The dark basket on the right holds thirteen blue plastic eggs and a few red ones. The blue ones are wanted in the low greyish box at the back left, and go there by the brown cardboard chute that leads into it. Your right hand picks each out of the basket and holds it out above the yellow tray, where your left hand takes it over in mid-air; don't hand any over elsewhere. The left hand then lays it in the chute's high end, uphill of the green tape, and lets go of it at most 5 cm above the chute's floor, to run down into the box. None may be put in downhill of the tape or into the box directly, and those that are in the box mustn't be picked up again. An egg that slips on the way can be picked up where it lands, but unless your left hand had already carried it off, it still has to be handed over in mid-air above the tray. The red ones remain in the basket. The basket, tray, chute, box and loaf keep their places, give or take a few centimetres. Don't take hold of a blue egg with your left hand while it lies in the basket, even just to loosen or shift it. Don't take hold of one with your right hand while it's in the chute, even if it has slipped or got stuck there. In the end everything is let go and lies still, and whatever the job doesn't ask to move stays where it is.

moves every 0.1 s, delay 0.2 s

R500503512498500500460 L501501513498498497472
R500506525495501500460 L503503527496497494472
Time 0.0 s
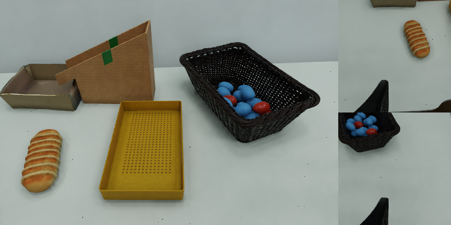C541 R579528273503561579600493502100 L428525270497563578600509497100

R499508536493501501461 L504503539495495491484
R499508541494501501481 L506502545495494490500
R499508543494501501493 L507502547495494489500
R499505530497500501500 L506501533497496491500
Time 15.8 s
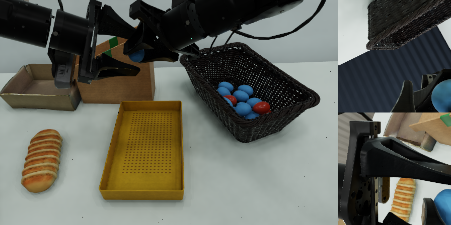C541 R482553350422554530562570535026 L485553350586547520504455589065

L500503503
L500502502
hold
hold
hold
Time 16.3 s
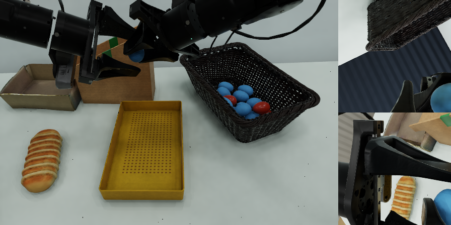C541 R482553350422554530562570535026 L485554350586547520504455589065

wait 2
L500500500500500500460
L500500500500500500460
L500500500500500500460
L500500500500501500464
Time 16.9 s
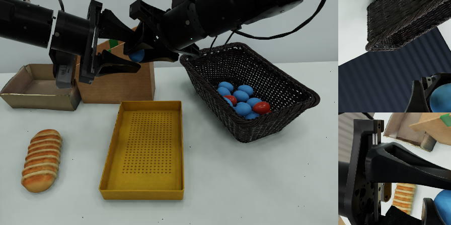C541 R482553349422554530562570535026 L485554350586547520504455589044

L500500500500500500464
L500500500500500500465
hold
hold
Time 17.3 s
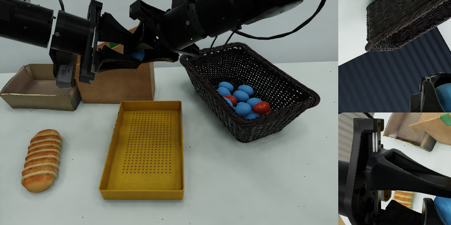C541 R482553349422555530562570535026 L485554351586547520504455589037

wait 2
R500500500500500500532
R501499500500500500532
R505496498500500500520 L497499500501501502490
R509494497 L495498501503502504490
R518493496499502497500 L490494509507505510490
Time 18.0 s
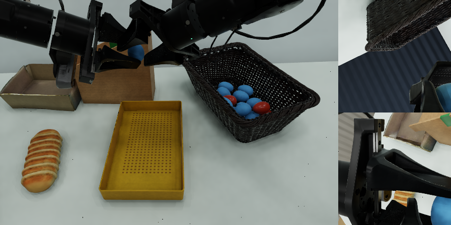C541 R482552349422554530562570535054 L485554351586547520504455589037

R527494498498505494500 L486491517510507515490
R535503507497508489500 L485490524512508517490
R540513516496510486500 L486491526513509518490
R533516517497509488500 L489495519509506513490
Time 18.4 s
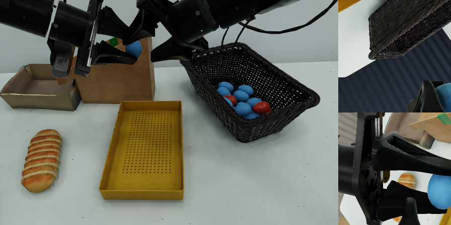C541 R486549348423556530564570533056 L484552354582554518515449585037

R532518521498509488500 L490500519508506514490
R531518524498510487500 L492501521509506515490
R526515522499509489500 L494501517507505512490
R529521524499510487500 L495500518508506513490
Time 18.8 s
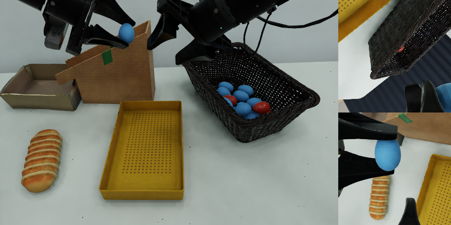C541 R495553350432566533574563525056 L480549361575563519528443577037

R531524527498511486500 L495501522509507515490
R526520524499509489500 L496501517507506512490
R528522525499509488500 L496501518508507513490
R530524527499510487500 L496502520509508514490
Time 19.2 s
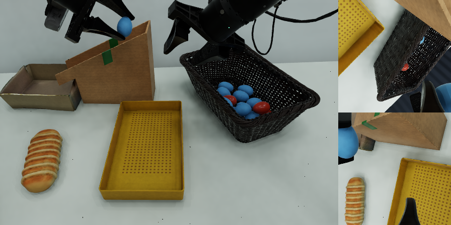C541 R503557355444575535583554516056 L478549369567571521541441569036

R525519524499509489500 L497502516507507512490
R527521525499510488500 L497504517507507513490
R528523527498510487500 L496506520508508515490
R524520522499508489500 L497505516507506512490
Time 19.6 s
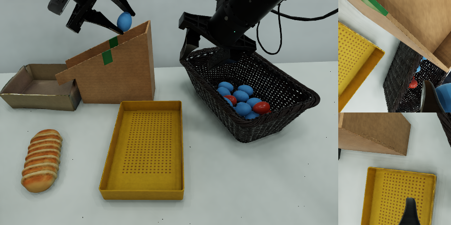C541 R511564361458583537590543507056 L477549376558578524555441559036

R527523522498509488500 L497507517508507513490
R528525524498509487500 L497509520509507515490
R523520520498508490500 L497508516508506512490
R524521520498508489500 L497511514508506513490
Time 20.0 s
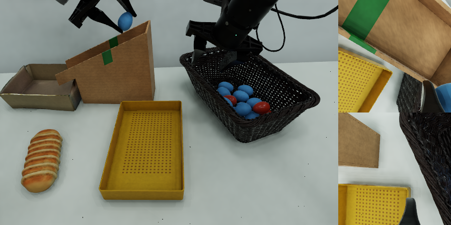C541 R519571368474589538595530497056 L476552383548584527568445548036

R523521520498507489500 L498512513508506512490
R523520520498507489500 L498512514508507512490
R518515514499505492500 L499508510506505509490
R515514512499505494500 L499507507504503506490
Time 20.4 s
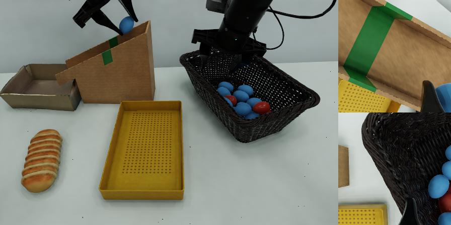C541 R526577374487592537598518488056 L475555388539587531578451539036

R513512512500504495500 L499506504503502505490
R512512513500504495500 L499506504503502504490
R512512511500504495500 L500505504504502503490
R511511510500503495500 L500504505504502503490
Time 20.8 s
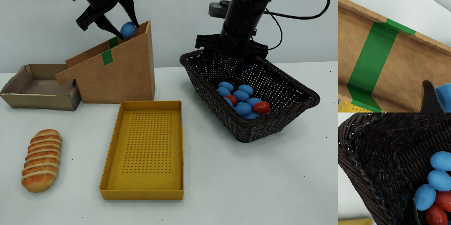C541 R529580377495593536598512483056 L475559390534588532582455535036

R510510509500503496500 L500505505503501503490
R510509509500503496500 L500504505503501503490
R510509509500503496500 L500504505503501502490
R509508508500502496500 L500502505504501502490
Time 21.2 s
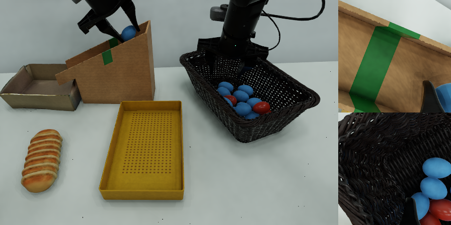C541 R532583379500594535598507480056 L475561390533589532584457533036

R507506506 L500499505504501502490
R506504505 L500499504503501501490
R505504504 L499498503
R504503504 L499498503
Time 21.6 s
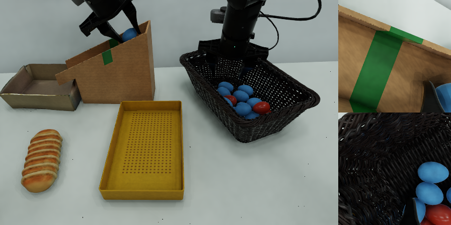C541 R533584380503594534598504478056 L475562391532589533585457531036

R504503504 L499498503
R502502503 L499498502
R501500502
hold
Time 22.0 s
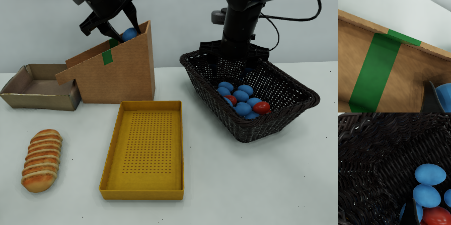C541 R534585380505594534597503478056 L475562391532588534585457530036

hold
hold
L500498500
L500498500
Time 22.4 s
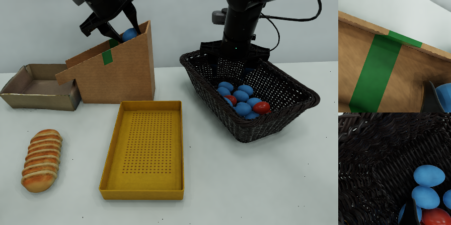C541 R534585381505594534597503478056 L475562391532588535585457530036

hold
hold
hold
hold
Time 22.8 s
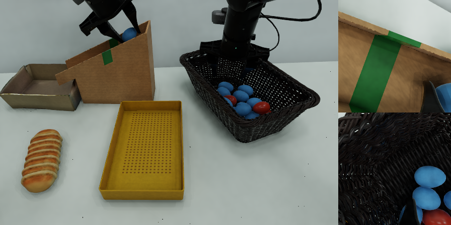C541 R534585381505594535597503478056 L475562391532588535585457530036

hold
R499508504500505502492 L500500500500500500514
R498515509500510504492 L500500500500500500514
R498522512500513505500 L499491497499499500512
R500526510499515505500 L498481495
R501526507499510503500 L497472485496497495500
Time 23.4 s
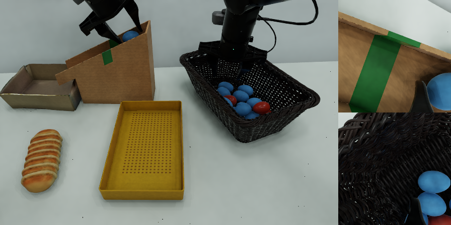C541 R533587383504593536596506472049 L475562392532588535585457530048

R502522505498506502500 L498470479493496492500
R502517504 L498473477492495490500
R502510502 L498484484493496492500
R501509500 L498491484493496493500
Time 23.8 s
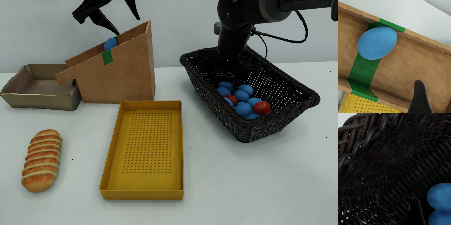C541 R533595386504593536592510462048 L475553388534587534583455532049

R500509500 L499495483494497494500
R500509500 L500496482494497494500
R500509499 L500494486495497494500
R500508498 L500494491497496495500
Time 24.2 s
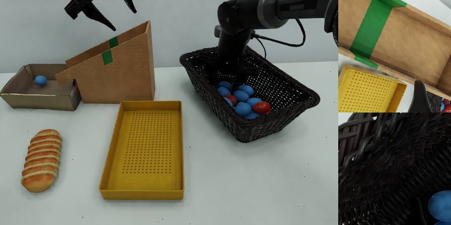C541 R534597388505593536592510462048 L474549383538587531579452537049

R500507498 L499494492497496495500
R500506498 L499495493497497495500
R500506498 L499495493497497495500
R500506498 L499496493497497496500
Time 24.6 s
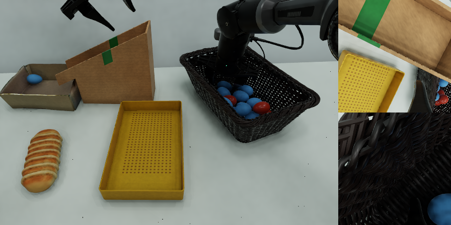C541 R534600388505593536592510461048 L474547379541586529576450541049

R499505498 L500497496498497497500
R499504497 L500498498498498497500
R499503497 L500499500499498498500
R499502496
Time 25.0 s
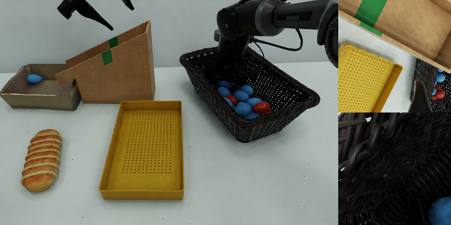C541 R534601389505593536592510461048 L474546377543586528575449542049

R499502496
R499502496
R500502497
R500502498
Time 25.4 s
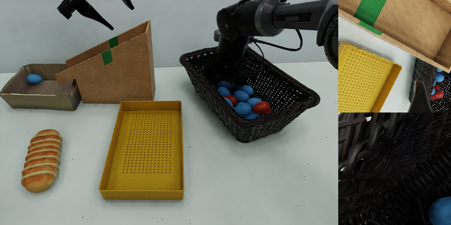C541 R534601389505593535592510461048 L474546377543586528574449543049

hold
hold
hold
hold
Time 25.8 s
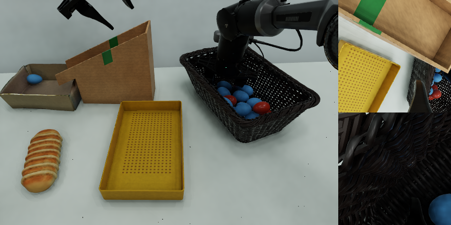C541 R534601388504594534592510462048 L474546377544585528573448544049

R500501499500500500492 L501502495497498495516
R500500499500500500492 L501503489494496491516
R500500500500500500485 L502503485492494488508
R500500500500500500485 L503502485492494488500
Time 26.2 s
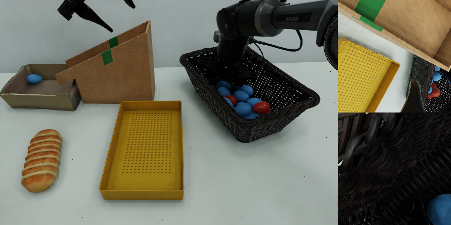C541 R534601388504594534592510462043 L475546375546585527571447547059

R500492497500500500485 L503501485492494487500
R500485494500500500485 L503501485492494487500
R497472492502497503492 L504501486493495488500
R494459493505494506492 L504500487493495488500
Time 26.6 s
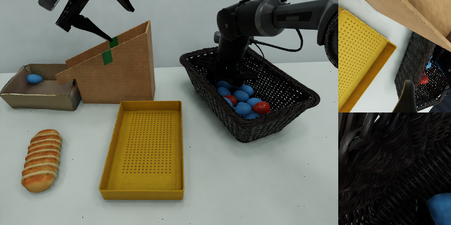C541 R534601387505594534592509462037 L475548371554581523560444557064

R492461498506494507492 L503500490495496491500
R486460496507492509490 L503500491496497492500
R481462491507490511490 L503500490496497492500
R479465488507489511490 L503500490496497492500
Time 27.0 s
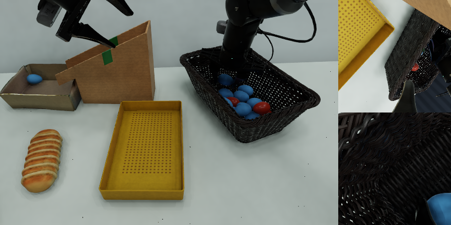C541 R533592383499594534593514466037 L476549365563575520547443567064

R474466487508488512490 L503501490495496491500
R471467485508488512490 L503501490495496491500
R471470485508489511490 L503501490495497491500
R468471483508489512490 L503501490495497491500
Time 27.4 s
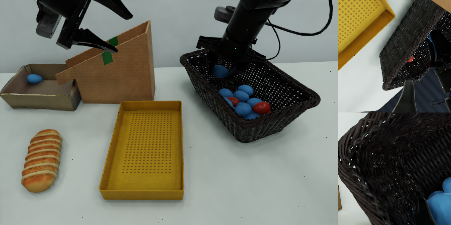C541 R527583378483591537594526478037 L477549362569570519538443573064

R466472482508488513490 L504501489495497491500
R466474482508488512490 L504501489495497492500
R465474482508488512490 L505501489495497491500
R464474480508488512490 L505501489495497491500
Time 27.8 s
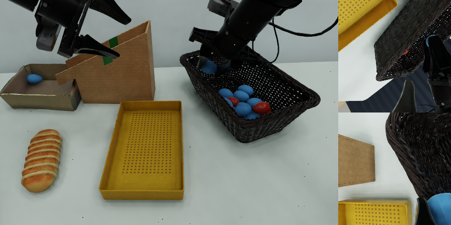C541 R518575371467586539591540491037 L477550359574564519528445579064

R466475481508489511490 L505500489495497491500
R466475481508489511490 L506500489495497490500
R465475480508489512490 L507501489495497490500
R468477481507489511490 L508501489495498490500
